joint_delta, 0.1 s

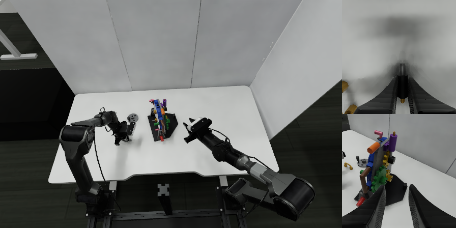R joints 38 64 -27 19 -12 -28, 282 -115 242, 79 52 -33, 58 -80 13, 28. L joints -7 112 -61 -15 44 104, 322 224 18, -5 -17 -98, -98 18 2, 12. Camera -154 -43 970, 56 1 -83, -2 -100 -2

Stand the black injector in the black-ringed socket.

R500500500500500500499 L498463492452572401488
